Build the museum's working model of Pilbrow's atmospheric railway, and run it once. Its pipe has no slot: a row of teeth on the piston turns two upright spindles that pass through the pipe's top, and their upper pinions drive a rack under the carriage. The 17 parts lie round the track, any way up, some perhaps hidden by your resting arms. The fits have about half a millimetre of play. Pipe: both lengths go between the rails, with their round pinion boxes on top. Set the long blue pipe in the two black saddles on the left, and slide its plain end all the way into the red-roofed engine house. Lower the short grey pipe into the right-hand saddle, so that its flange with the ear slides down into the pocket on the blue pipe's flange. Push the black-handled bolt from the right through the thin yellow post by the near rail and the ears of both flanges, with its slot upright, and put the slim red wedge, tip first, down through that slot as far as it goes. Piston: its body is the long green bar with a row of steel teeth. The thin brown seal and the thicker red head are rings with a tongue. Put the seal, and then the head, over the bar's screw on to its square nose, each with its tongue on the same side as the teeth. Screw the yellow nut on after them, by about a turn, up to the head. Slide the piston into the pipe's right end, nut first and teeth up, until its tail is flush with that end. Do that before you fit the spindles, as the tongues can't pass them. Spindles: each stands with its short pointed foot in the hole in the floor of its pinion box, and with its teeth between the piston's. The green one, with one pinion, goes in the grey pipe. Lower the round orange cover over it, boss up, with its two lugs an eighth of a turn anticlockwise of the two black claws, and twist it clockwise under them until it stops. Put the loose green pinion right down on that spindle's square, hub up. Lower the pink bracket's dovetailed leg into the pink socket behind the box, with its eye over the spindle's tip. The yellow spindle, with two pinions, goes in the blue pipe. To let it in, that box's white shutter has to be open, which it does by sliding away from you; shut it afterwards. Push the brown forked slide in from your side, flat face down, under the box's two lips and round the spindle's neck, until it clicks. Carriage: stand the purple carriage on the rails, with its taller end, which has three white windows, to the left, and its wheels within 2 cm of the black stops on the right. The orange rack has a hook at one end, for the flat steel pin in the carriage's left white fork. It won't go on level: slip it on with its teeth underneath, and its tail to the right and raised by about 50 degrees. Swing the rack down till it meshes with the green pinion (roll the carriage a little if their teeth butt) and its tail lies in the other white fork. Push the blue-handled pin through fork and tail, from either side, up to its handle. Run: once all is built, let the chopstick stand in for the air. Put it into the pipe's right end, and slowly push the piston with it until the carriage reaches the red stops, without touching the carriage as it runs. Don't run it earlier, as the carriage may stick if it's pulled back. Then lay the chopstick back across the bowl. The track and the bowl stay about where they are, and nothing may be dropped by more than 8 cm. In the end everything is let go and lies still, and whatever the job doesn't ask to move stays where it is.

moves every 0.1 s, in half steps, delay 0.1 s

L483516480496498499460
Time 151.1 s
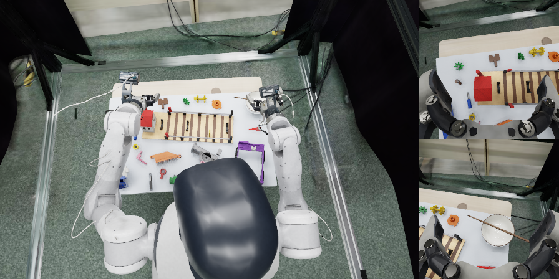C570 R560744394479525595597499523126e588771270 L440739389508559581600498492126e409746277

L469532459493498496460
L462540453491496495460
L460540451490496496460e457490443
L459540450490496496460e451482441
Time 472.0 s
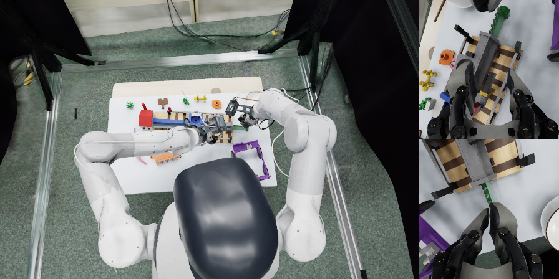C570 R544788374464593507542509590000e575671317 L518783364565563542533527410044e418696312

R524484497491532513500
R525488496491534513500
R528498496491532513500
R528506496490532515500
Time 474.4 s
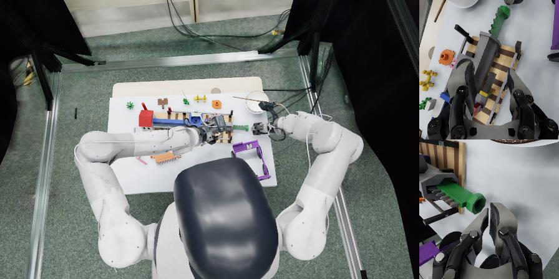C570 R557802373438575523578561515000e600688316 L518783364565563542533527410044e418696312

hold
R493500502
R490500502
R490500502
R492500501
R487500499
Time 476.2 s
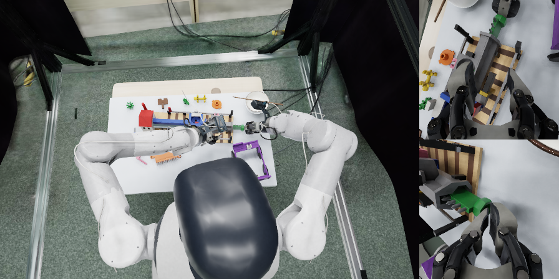C570 R548802374437574524578561515000e596688317 L518783364565563542533527410044e418696312

R484502500
R486500498
R487500499
R486500498
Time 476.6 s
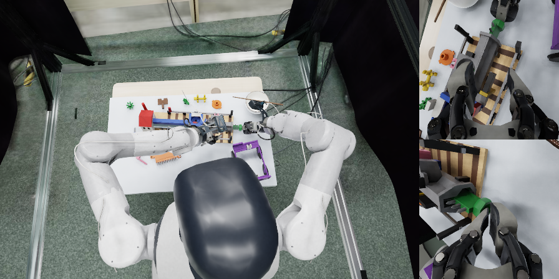C570 R545802374437574523578561515000e595688318 L518783364565563542533527410044e418696312

R487500499
R486500498
R486502498
R486502498
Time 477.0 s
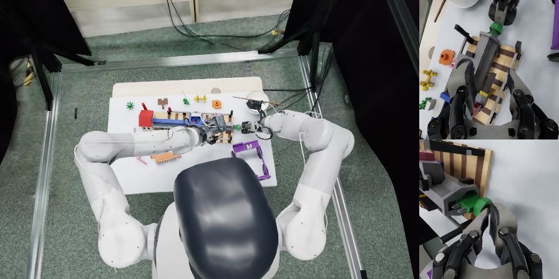C570 R543802374437574524578561515000e594688318 L518783364565563542533527410044e418696312

R486502498
R486500498
R487500497
R487500499
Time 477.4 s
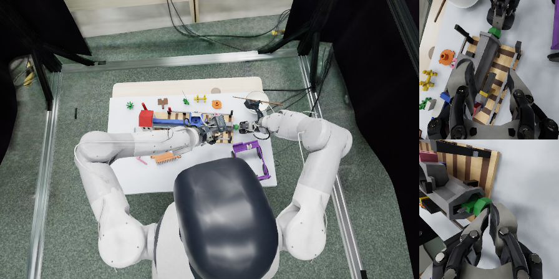C570 R540802374437574523578561515000e593688319 L518783364565563542533527410044e418696312

R484500500
R487500499
R487500499
R486502498
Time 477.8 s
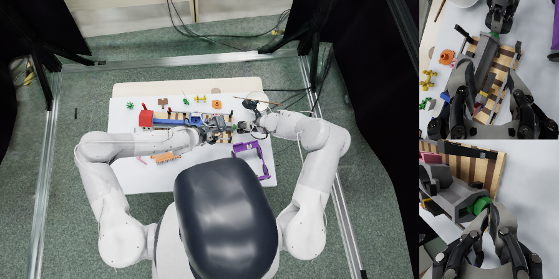C570 R538801374437574523578561515000e591688319 L518783364565563542533527410044e418696312

R486502498
R493502496
hold
hold
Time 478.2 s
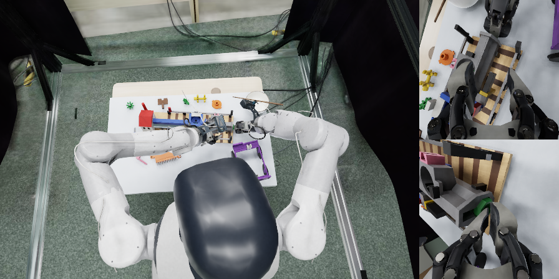C570 R536801374437574523578561515000e590688319 L518783364565563542533527410044e418696312

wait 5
R496500502
R490500502
R493500502
hold
hold
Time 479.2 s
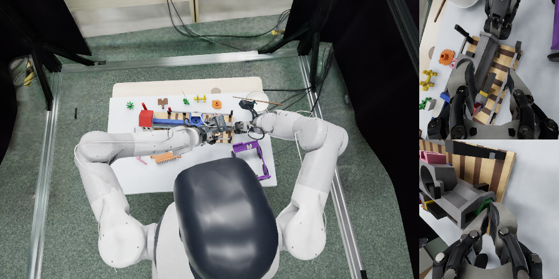C570 R534802374437575523578561515000e590688320 L518783364565563542533527410044e418696312

hold
R513492501 L482476505499494501485
R524486500 L464454511496488504485
R531482498 L460436518496488504491
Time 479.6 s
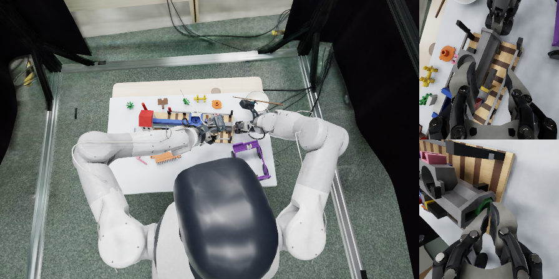C570 R536801374437574523578561515000e591687319 L515781364563564543536526410035e416695311

R521488497 L477454511499494501500
R534468495505506494500 L464444513497490503500
R553444491509512490500 L441426515493482505500
R565424490512514487500 L422414530496480504500e445464457
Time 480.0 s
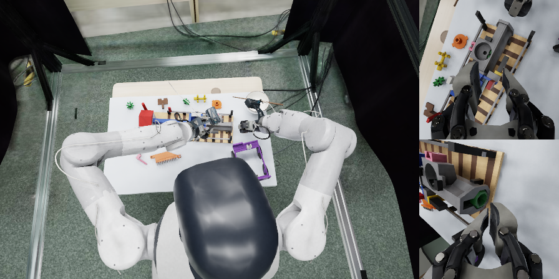C570 R542796374440576527580558514000e594681316 L506771367556568546543523413030e410688307

R563418489513512485500 L415426529496482507500e446474455
R552428490511510488500 L422450527496482504500
R544440493509510492500 L436464524499486501500
R542446492509510492500e523454453 L436476521497488503500
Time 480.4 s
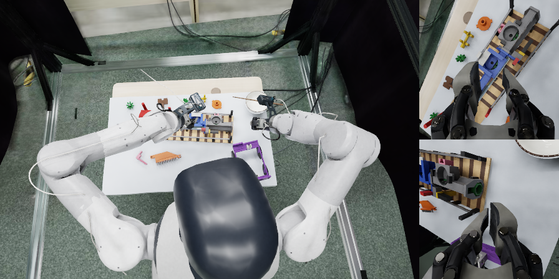C570 R554781372450578538586550511000e598666306 L489759373547572551554522419030e400682299

R527464494505506494500 L458484514497492503500
R524464494505506494500 L456490517500490503500
R534456492507508493500 L443494516497488503500
R539446492508508491500 L428494521496486504500
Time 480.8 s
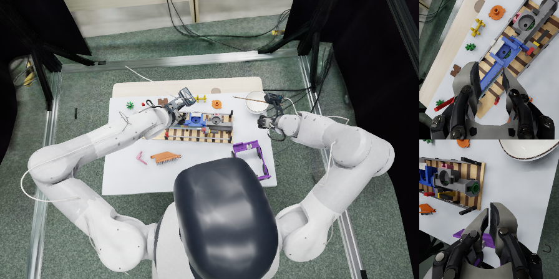C570 R560773371456578544589545508000e601659299 L479757376541574553559522422030e397681295

R525464496505504494500 L454494515499492501500e485508484
R525464496505506494500 L456496517500490503500e485512484
R534456492508508491500 L444500517497488503500
R539446495509508490500 L431498524497486503500
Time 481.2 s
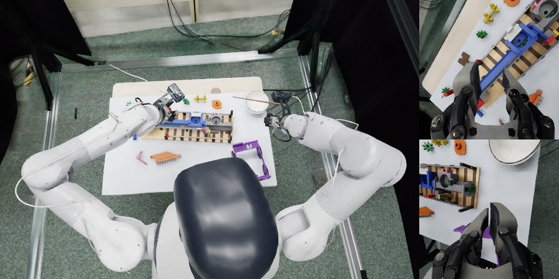C570 R566765370463578550592540506000e601653292 L467756379535576555564523427030e393682291

R525464496505506494500 L454498515499490501500
R510486498e509496484 L454498515499490501500
R501500496e510502495 L442498518497488503500
L426498523499486504500
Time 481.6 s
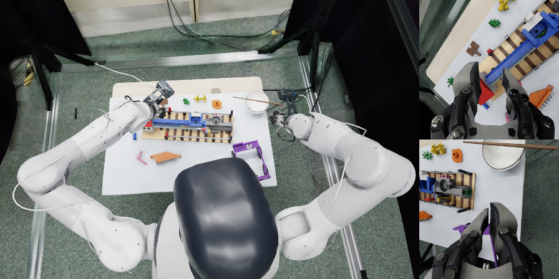C570 R571759370468578554593536504000e601649286 L456756383529578556570522432030e391682289

L454496515500490503500
L454502515500490503500
L443506519500488503500
L426510523499486504500e491516492
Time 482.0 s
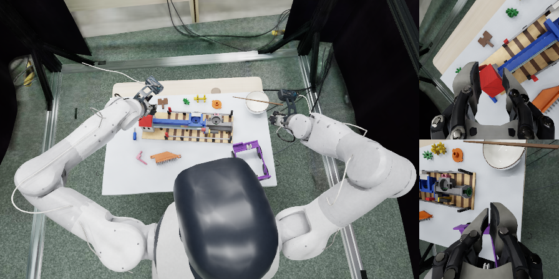C570 R570759369468578554593536504000e602649286 L445757386523578558575524438030e390682287

L454510513499490501500e494516495
L458516514499490501500
L450524517499488501500
L436532521500486503500
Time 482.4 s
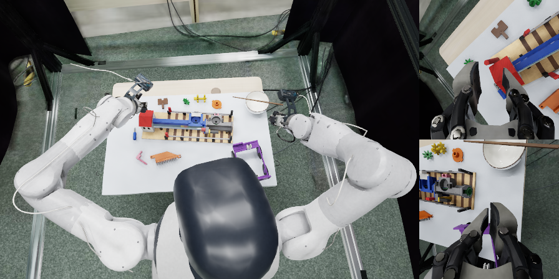C570 R570759369467578554593536504000e602649286 L433759390516579559579525444030e389685286

L460522512499490501500
L465530509497490503500
L460542512500488503500
L448554513499486504500
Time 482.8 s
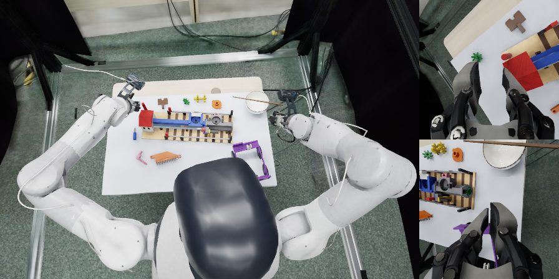C570 R570759369467578554593536504000e602649286 L424765393510580560583526451030e389687287

L466538508497492503500
L474538509500492503500e503524508
L467550513501488501500e506532511
L464560511499486501500
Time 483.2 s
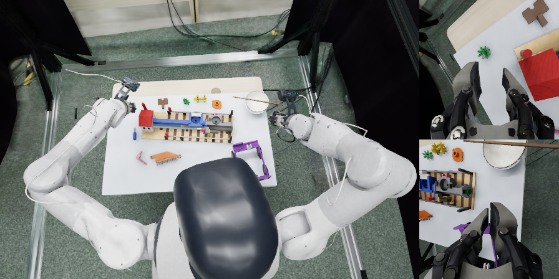C570 R570759369467578554593536504000e602649286 L416774395503580560586528458030e390691289

L475538507500490503500
L482532508500492503500
L484534509501492501500
L485536508500494500500
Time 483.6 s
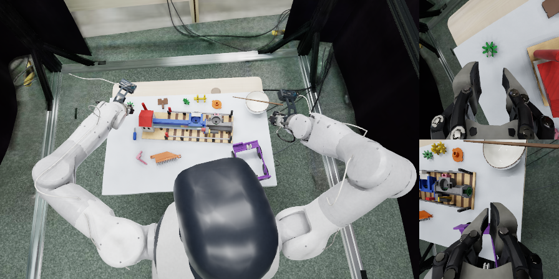C570 R570759369467578554593536504000e602649286 L410782397498580561589530464030e392695292

L486530506499496501500
L490520505
L498516506
L500516506
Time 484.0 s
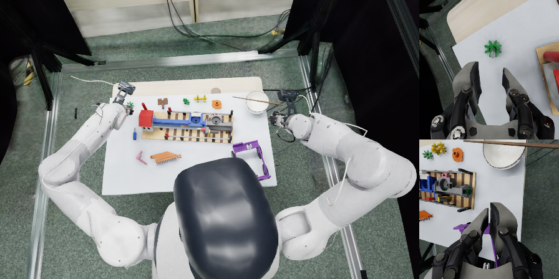C570 R570759369467578554593536504000e602649286 L408787398495580560589531467030e394698294

L503516505
L502514504
L502514504
L502514504
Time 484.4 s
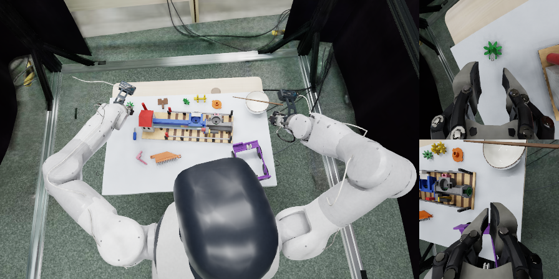C570 R570759369467578554593536504000e602649286 L407790399495580560589531467030e395699295

L503510503
L501504501
L503500500
hold
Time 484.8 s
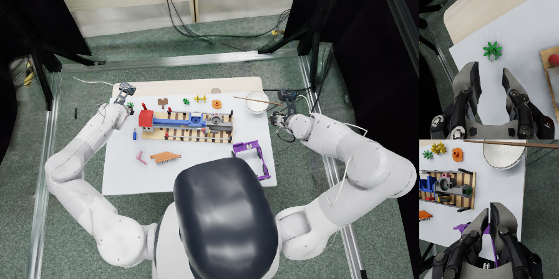C570 R570759369467578554593536504000e602649286 L407791400495580560589531467030e396700296

L504500501
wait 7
L500504503501500499500
L502510507
L499522513
L501526517
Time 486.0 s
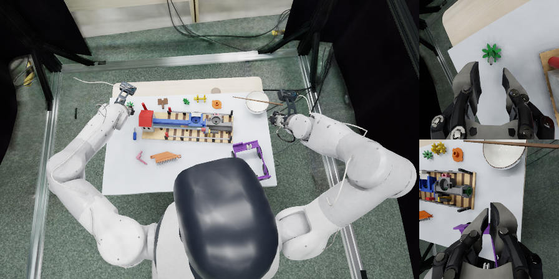C570 R570759369467578554593536504000e602649286 L408793401496579561589530467030e397701297

L498522514
L498516511
L496514510
L498514509
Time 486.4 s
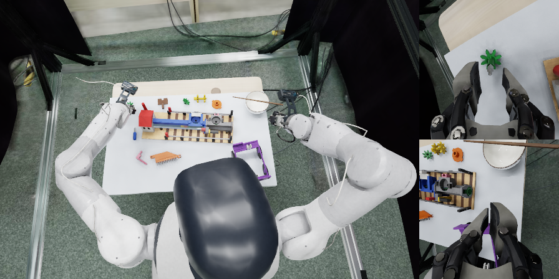C570 R570759369467578554593536504000e602649286 L408797404496579561589530467030e400704300

L498514509
L499512510
L499508504
L499506504
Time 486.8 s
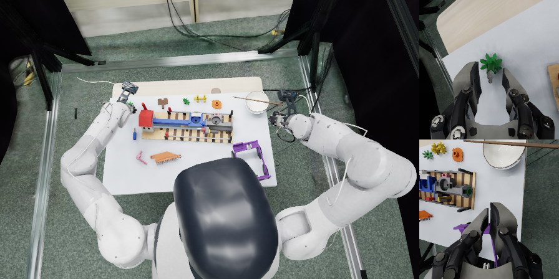C570 R570759369467578554593536504000e602649286 L407799406496579561589530467030e403706301

L499508504
L500506503
hold
hold
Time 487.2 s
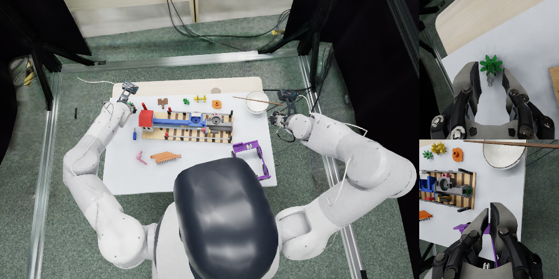C570 R570759369467578554593536504000e602649286 L407800406496579561589530467030e404707302

hold
L500500500501500499470
L500500500501500499470
L499500499499500499483
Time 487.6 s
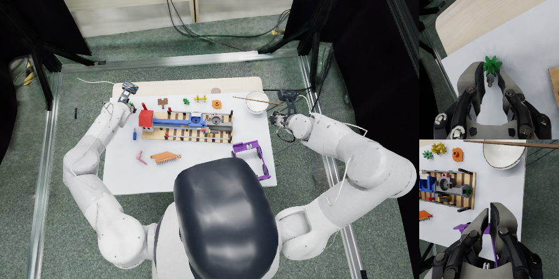C570 R570759369467578554593536504000e602649286 L407800407496579561590530467014e404707302

L500500500499500499491
L499500499500500500491
L499500499500500500491
hold
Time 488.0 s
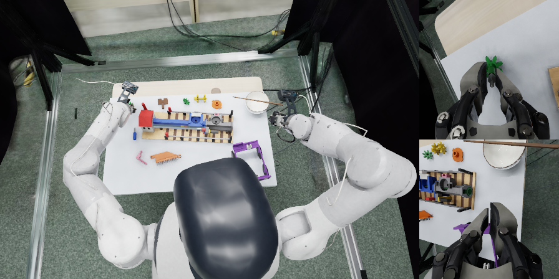C570 R570759369467578554593536504000e602649286 L408800406497579561590529467010e404707302

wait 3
R473500492507492498500 L500482500
R442500484515484498500 L501462499
R434500478515482498500 L503454503
R436502478513482498500 L517444502499504501491
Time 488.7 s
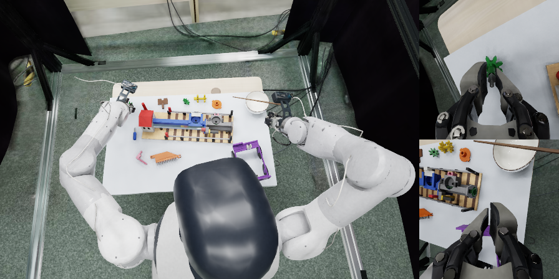C570 R564758368465574557593534513000e601648286 L407796406497580560590529467010e402705301

R436504478514482496500 L528434498496506502491
R435504477515484495500 L534426501496506499491
R435510477515484495500 L535428496496506499491
R436512478514484496500 L538430496496508499491
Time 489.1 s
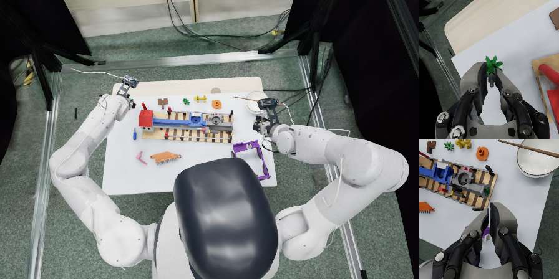C570 R551758364460568561592529528000e597648289 L412785405498582557589528463010e399698299

R438516477514484496500 L541430496496508499491
R458512484508490497500 L525452498e493488493
R459518483508490497500 L531454498499506499491e494492495
R451520486517488496500e484524539 L541452491494506498491
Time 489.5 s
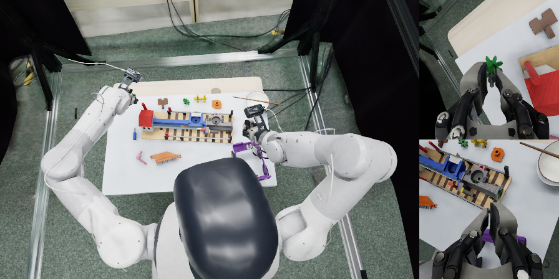C570 R541760361456564563589525537000e594649293 L418774404500583555587527459010e398693298

R441530477515484495500e477532547 L552438493496508499491
R461522481507490498500 L534454498
R461522484508490497500 L541464496499504499491
R454528486515490495500 L552464487493506499491
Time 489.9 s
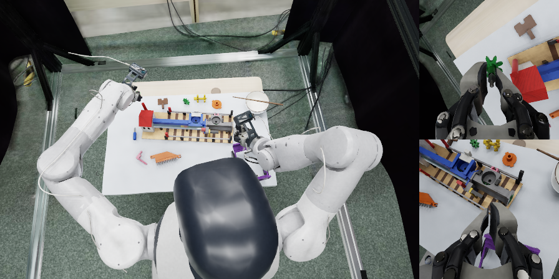C570 R532764359452558566586517547000e589655301 L425765402503586551586524454010e398689298

R442538478515486495500 L567454490496508499491
R462528482508490497500 L544468496
R464526487511492497500 L546478493497506500491
R455530490517490496500 L559482485494506500491
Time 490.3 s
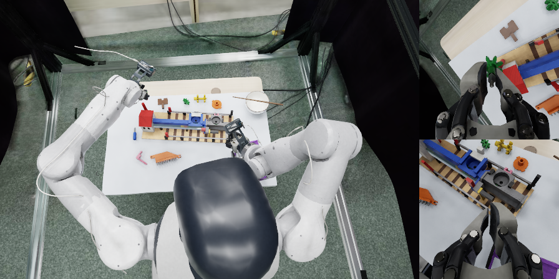C570 R523769356449552569583509555000e582662309 L435759399505588548584522451010e400686299

R445542481515486495500 L577476486496508499491
R465528488510492495500 L549484490497506500491e510504509
R464528487510492495500 L548490492497506500491e512508511
R455530490517492496500 L563498486494506498491
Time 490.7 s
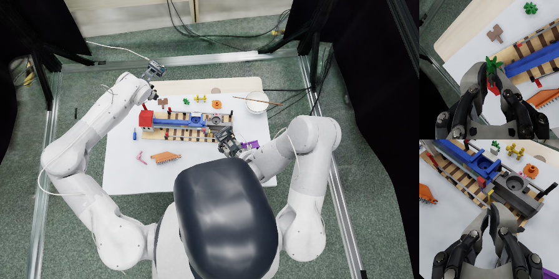C570 R515775354446547570579500561000e575671316 L446756397507589545582521446010e403686302

R447540482518490495500 L580498483494508498491
R467528486511492497500 L550498489
R485514492 L547498489496506499491
L560498487496506499491
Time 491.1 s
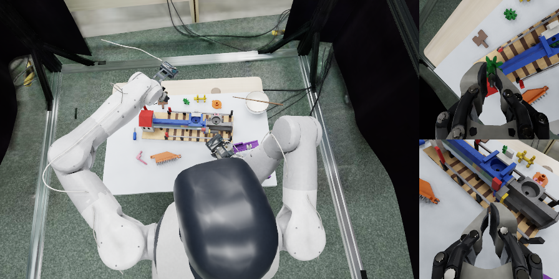C570 R507780351444541572576492565000e568680321 L458756394510591541580518443010e407686305

L576496484496508499491
L549496490
L548496492497504500491
L559498488496504499491
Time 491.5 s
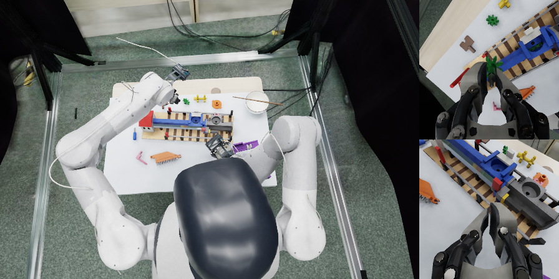C570 R507780351443541572576492565000e568680321 L469756391512592538578515439010e412686308

L577498483494508498491e535514521
L546498490e521514513
L547506489497504497491
L557510487496504499491
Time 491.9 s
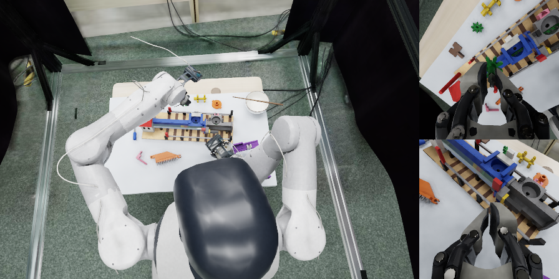C570 R507780351443541572576492565000e568680321 L481756389514593534575512436010e418688312

L575514481493508499491
L547508489497506500491
L543514490497504500491
L554524487496504499491
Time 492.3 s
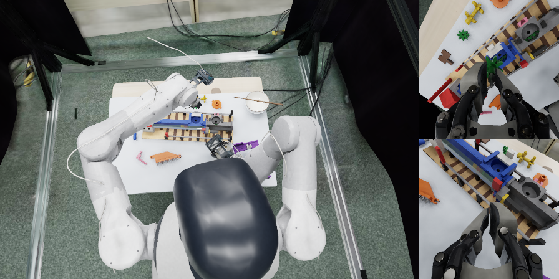C570 R507780351443541572576491565000e568680321 L492758386516594531573510432010e424689315

L568530480494508498491
L542520489496504499491
L539526492496504499491
L546538490496506499491
